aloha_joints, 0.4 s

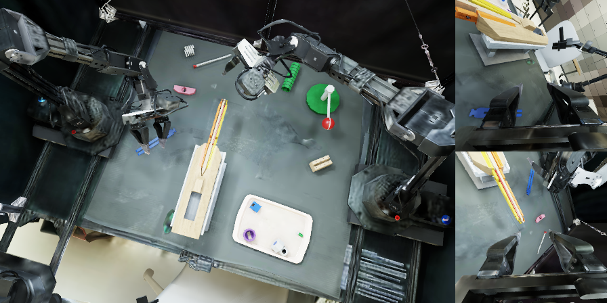R joints -32 18 -5 41 55 -120, 179 48 194, -24 62 -75, 39 77 51, 61. L joints 39 -4 58 -64 75 90, -43 221 124, -81 -40 -44, -58 39 72, 54. Camera -204 -40 936, 24 7 -97, 26 -97 0
[0.689, -0.078, 1.010, -1.120, 1.316, 1.564, 0.87, -0.551, 0.320, -0.091, 0.712, 0.953, -2.091, 0.98]

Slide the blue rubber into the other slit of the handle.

[0.602, -0.119, 0.961, -0.939, 1.292, 1.674, 0.78, -0.597, 0.329, 0.031, 0.912, 0.801, -2.257, 1.00]
